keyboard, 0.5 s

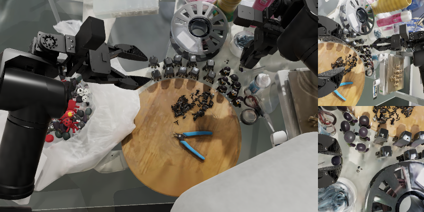R 278 839 401, -23 97 -9, 13 12 98, 20. L -33 649 291, 81 58 13, 16 0 -99, 51. Camera 884, 0 96 29, 100 0 0

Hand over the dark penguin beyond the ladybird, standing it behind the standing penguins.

R> d1 w4 x20
